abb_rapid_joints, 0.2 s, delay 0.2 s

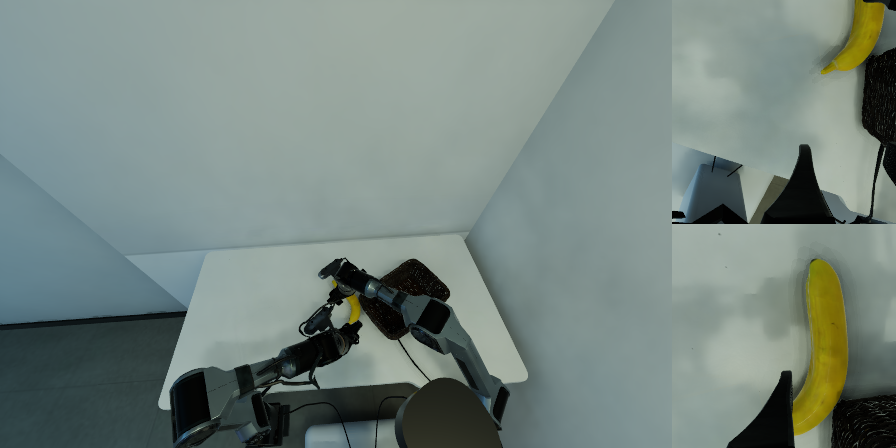R joints 49 130 -109 -13 65 16, 361 38 85, 24 -3 -97, 59 -79 17, 78. L joints -65 79 -49 17 48 -108, 170 62 155, 32 -20 -93, 51 -79 34, 56. Camera -57 68 962, 65 0 -76, -5 -100 -3
T_ROB_R: MoveAbsJ [48.6,130.0,-109.4,-13.5,65.0,15.5], vmax, fine, tool0;
T_ROB_R: g_MoveTo 77.6;
T_ROB_L: MoveAbsJ [-65.3,79.2,-48.8,17.2,47.6,-108.3], vmax, fine, tool0;
T_ROB_L: g_MoveTo 56.0;

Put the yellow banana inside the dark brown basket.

T_ROB_R: MoveAbsJ [47.5,133.7,-108.2,-14.7,60.5,16.7], vmax, fine, tool0;
T_ROB_R: g_MoveTo 67.8;
T_ROB_L: MoveAbsJ [-65.3,79.0,-48.8,17.3,47.4,-108.1], vmax, fine, tool0;
T_ROB_L: g_MoveTo 55.6;
